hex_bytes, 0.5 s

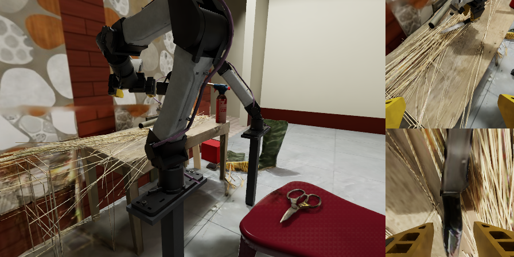R -106 247 1109, -5 100 2, -57 -4 82, 41. L -199 66 717, 0 60 80, 100 -1 0, 94. Camera 288, 0 25 97, 100 0 0

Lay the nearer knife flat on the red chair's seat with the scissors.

7FF7F48C38537BA7FC8FC800800800800800800000
